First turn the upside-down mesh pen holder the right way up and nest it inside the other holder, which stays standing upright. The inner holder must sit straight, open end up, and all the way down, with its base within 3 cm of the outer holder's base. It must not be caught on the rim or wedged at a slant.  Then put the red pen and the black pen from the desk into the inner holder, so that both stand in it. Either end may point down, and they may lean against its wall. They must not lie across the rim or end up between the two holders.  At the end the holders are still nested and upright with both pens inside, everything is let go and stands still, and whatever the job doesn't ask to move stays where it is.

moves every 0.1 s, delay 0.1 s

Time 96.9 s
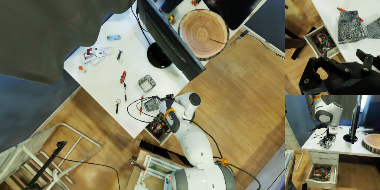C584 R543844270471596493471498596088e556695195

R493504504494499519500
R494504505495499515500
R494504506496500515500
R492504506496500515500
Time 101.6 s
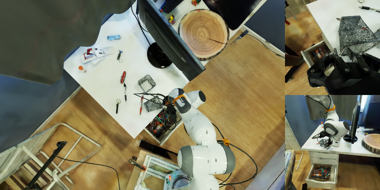C584 R534860269443581485472498596037e563709212

hold
hold
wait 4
R500499499499500501463
R500499499499500501463
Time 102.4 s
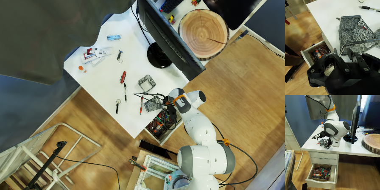C584 R535860269443581485472498596036e563709212

R499499499499500501466
R499499499499500501476
R499499499500500501486
R499499500500500500495
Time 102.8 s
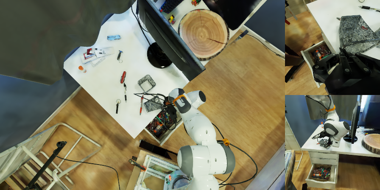C584 R535860268443581484472499596005e563709212

R499499500500500500495
R499499500500500500495
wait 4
R499476502502500496495
R499454503504499492496
R498435506508498486496
R499423507510498480495
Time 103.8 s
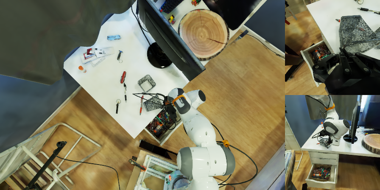C584 R534854271446583486470497595005e561705207

R498423507513498476496
R498428507514498474495
R497438508514499474496
R498446511514499475495
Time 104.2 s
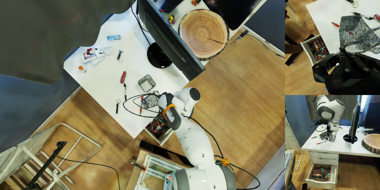C584 R532835275464593493465494593005e556694193

R498454516515499476496
R497459520515499476496
R495465523516499477496
R492468526516499477496
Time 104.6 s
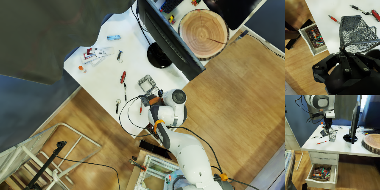C584 R530822279489599504459492591005e553689182

R489473528516498478496
R486475531517498479496
R485478533517498479496
R484482534516498479496
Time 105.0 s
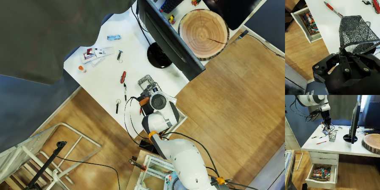C584 R527815285513598518454490588005e551688180

R484487534515498478496
R484492534514497479495
R486495529511498485495
R487498527511498486495
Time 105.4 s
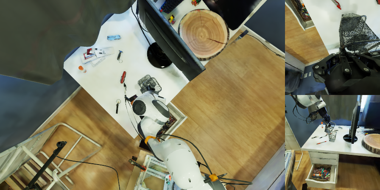C584 R523811291534589532448489585005e547690182

R488498526511498486495
R488498524511498487496
R488498521509498490496
R488499519508498491495
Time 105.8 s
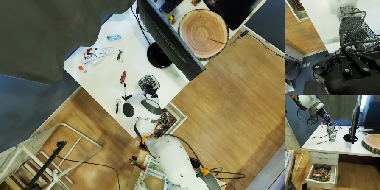C584 R521812295544581539445490583005e542692185

R489499519508498491495
R489499518509498490496
R488500518509498490495
R488500516508498491496
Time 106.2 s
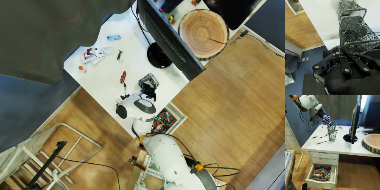C584 R520812297550575543443491582005e539694187

R489499514506498495495
R491498513505498497495
R493496512504498499496
R494496511504498499496
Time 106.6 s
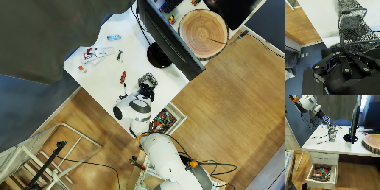C584 R519813298554571545442492581005e537695189

R494496510503499499496
R494498507
R495500505
R497501503
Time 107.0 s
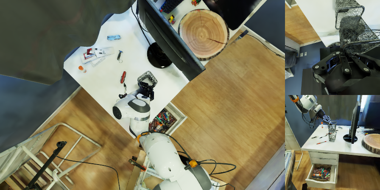C584 R518812301554569547442491581005e536696190

hold
hold
hold
hold
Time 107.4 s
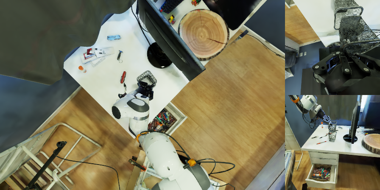C584 R517812301554569548442490581005e535697191

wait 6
R500514498
R500529498
R500534498
R499544499
R497546500
R496543502
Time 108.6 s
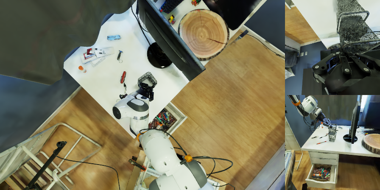C584 R518821300556568547442491581005e533699193

R496531504
R496526505501499503496
R496523506501499503496
R496522505501499503496
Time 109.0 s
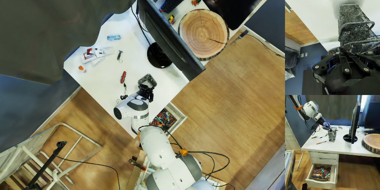C584 R519830300556568547442491581005e530703197

R496521504
R495519504
R495517504
R495516504
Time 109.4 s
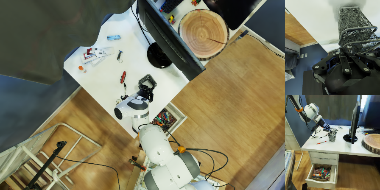C584 R519834300556568547443491581005e529706199

R496515503
R496516503
R496513503
R496510503
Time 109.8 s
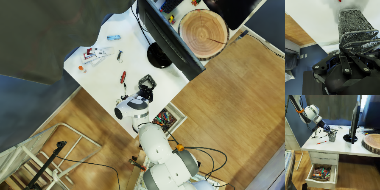C584 R518837300556568547443491581005e528707201

R496508503
R496506503
R497505502
R498504501
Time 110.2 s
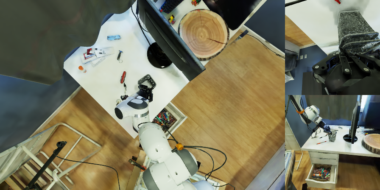C584 R518838301555569548442490581005e528708201

R499502501
hold
hold
hold
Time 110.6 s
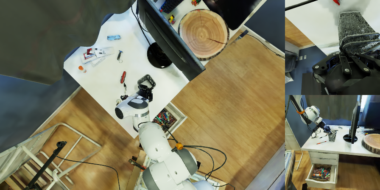C584 R517839301554569548442489581005e528708202

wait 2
R500500499500500500528
R500500499500500500528
R500500499499500500527
R500500499499500500517
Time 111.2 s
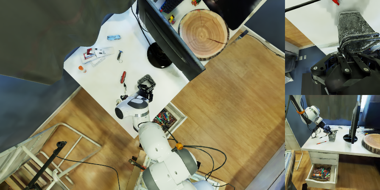C584 R517839301554569548442489581020e528708202

R501501498499500500508
R501501498
R501501498
R501501498
R501501498
R501501498
R501501498
R501501498
R489490489498495500500
R476480481496490500500
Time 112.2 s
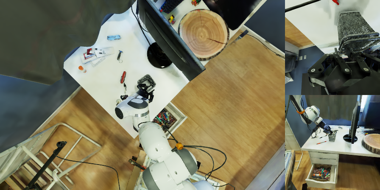C584 R517839301554569548442489580033e528708201

R468477476494483500500
R465476473493478500500
R465480473492475500500
R466485472492474500500
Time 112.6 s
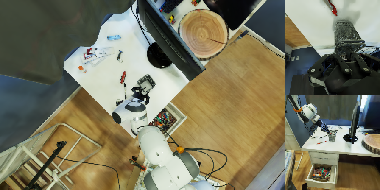C584 R507836297545573552430493571033e529705198

R465490472492473500500
R463494473492473500500
R463499474492473500500
R462503475492473500500
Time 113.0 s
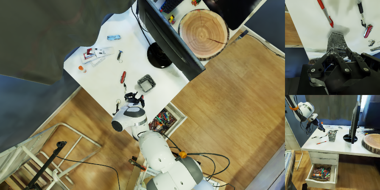C584 R495835289530578555413498550033e531701194

R464509478492473500500
R465514480492473500500
R469520484493474500500
R473524488493477500500
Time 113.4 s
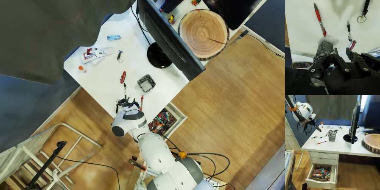C584 R483838283514583554403500525033e531701194

R478525492494480500500
R482524497495484500500
R485521502497487500500
R486518504498489500500
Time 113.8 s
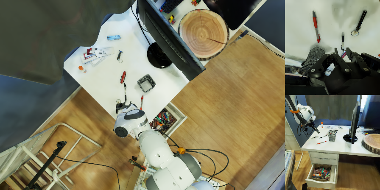C584 R477844278503587550400500506033e530703197

R488515505499491500500
R489513505499492500500
R490512505499493500500
R490511505499493500500
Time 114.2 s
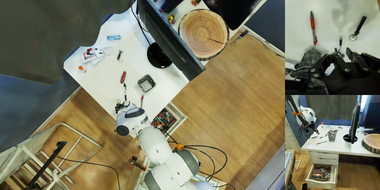C584 R475849278499588547400500498033e529707201

R491511505499493500500
R492509505500494500500
R493506505500496500500
R494504504501497500500
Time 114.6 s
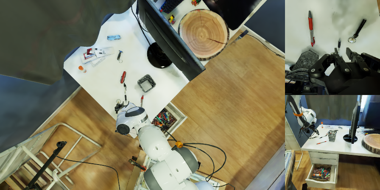C584 R474851278497589546400500493033e529708202

R495502504
R495502504
R496502504
R496502503
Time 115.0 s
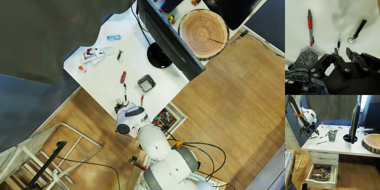C584 R473851279497589546400501491033e528709203

R497502502
R498501501
hold
hold
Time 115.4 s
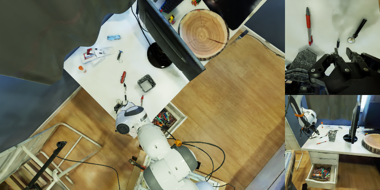C584 R472852279496588547400501490033e528710203

hold
hold
R500511507
R500521512
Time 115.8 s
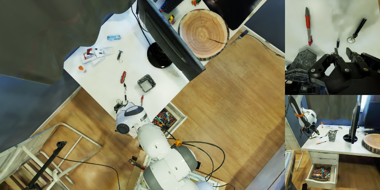C584 R472852280496588547400500491033e528711204

R499528516
R499527515
R498525514
R497521513
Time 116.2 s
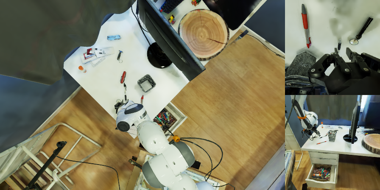C584 R473859283496588546400500491033e526715208

R498517512
R498514511
R499512510
R500508508
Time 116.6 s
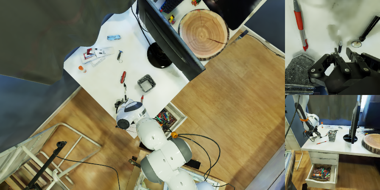C584 R472864285496589546400500491033e525719211

R500507507
R500507507
R501508507
R501507506
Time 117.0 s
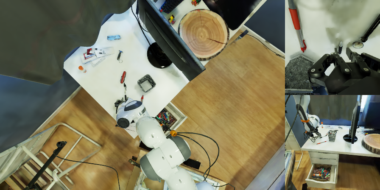C584 R472866286496588546400500491033e525722212

R501505505
R501503504
R501501503
R501500503
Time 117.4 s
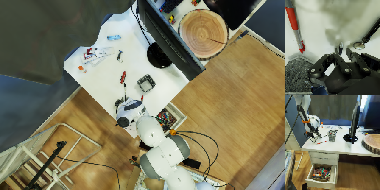C584 R471867287496588546400500491033e524723213

R502500502
R502500502
hold
hold
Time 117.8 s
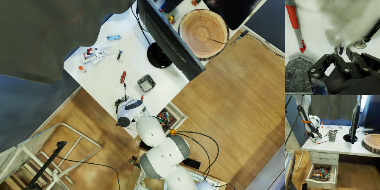C584 R472867288496588547400500491033e524723213

R498500499
R498500499
hold
hold
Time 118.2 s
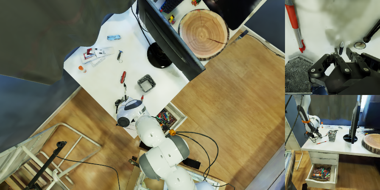C584 R472867288496588547400500491033e524723213

hold
hold
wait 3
R500500500499500500467
R500500500499500500467
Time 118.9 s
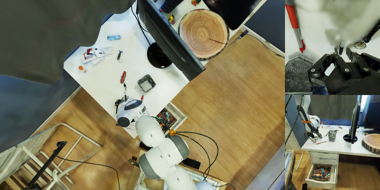C584 R472867288496588547400500491032e524723212

R500500500499500500469
R500500500499500500480
R500500500499499500490
R500500500500499500490
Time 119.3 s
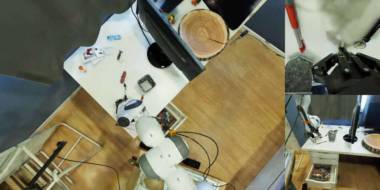C584 R472867288496588547400500492010e524723212

R500500499500499500490
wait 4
R503477501499498499490
R506454503499496498490
R510437505497491494490
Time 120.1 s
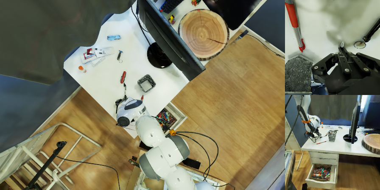C584 R471865289495589546401501489010e526721212

R515428502496486490490
R521432498495483486490
R525440493494481483490
R526449491493480481490
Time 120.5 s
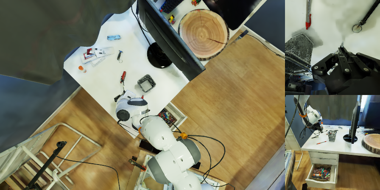C584 R472848294495590543403506475010e534713210

R526456490492480481490
R525460492492479481490
R525463493492479482490
R525465495492479482490
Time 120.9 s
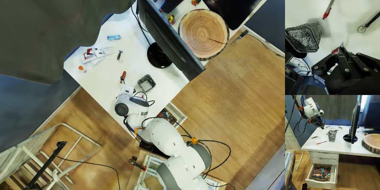C584 R477835296501593537413519454010e541706206

R524467497492480482490
R523468499492480482490
R522469501492480482490
R521471503492480482490
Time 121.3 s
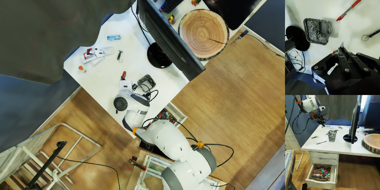C584 R484825298510594532433530432010e545703203

R521473503492480483490
R521476504492480483490
R521477504491480483490
R522479504491480483490
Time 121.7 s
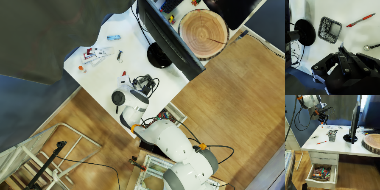C584 R489819301517594529452534419010e546702202

R521480504491480483490
R520482505492481483490
R519484505492481483490
R519486507492480483490
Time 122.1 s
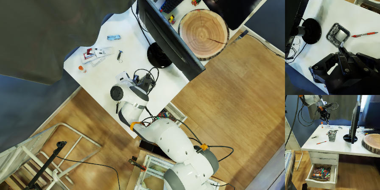C584 R496813304527593527479533408010e547702203

R519487509493480483490
R518490510493479483490
R518492510493480483490
R518493510493480483490
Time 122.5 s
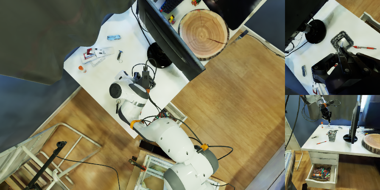C584 R501810307534590527502528404010e546702203

R517494510493480483490
R517495510493480483490
R516495510494480483490
R512496507496486487490
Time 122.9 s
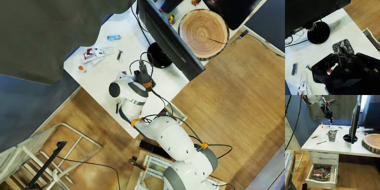C584 R506809310541586530528519406010e546703204

R511497506496488488490
R511497505496489488490
R511496506496488488490
R508496504498492491490
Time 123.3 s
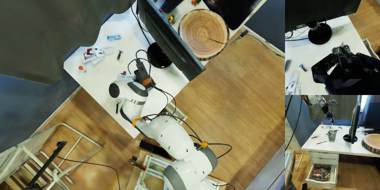C584 R509809312545583532543511411010e546704205

R508497504498492490490
R509497504498490489490
R511498505497489488490
R509498502498492491490
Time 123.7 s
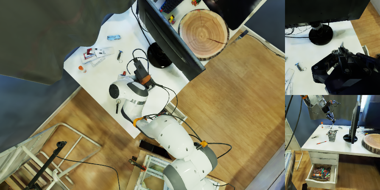C584 R511809314547581535554505416010e546704206

R506498500499496493490
R504497498500499495490
R503496498501500496490
R503496497501501496490
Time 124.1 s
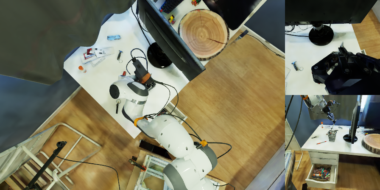C584 R512809315549580536559501419010e546705206

R503496497501501497490
R502496497
R501497498
R501497499
